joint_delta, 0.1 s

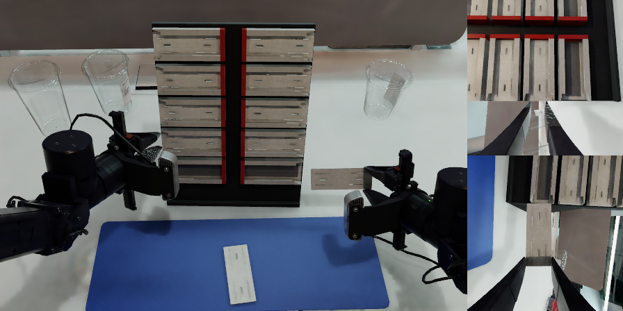R joints 3 101 44 32 -19 -94, 463 -217 97, 82 39 -41, 42 7 91, 38. L joints -12 113 61 34 20 87, 524 142 131, 81 -51 -29, -34 1 -94, 24. Camera 8 10 708, 64 0 -77, -1 -100 -1

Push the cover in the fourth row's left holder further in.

R487524523514468466489 L499501499502501497499
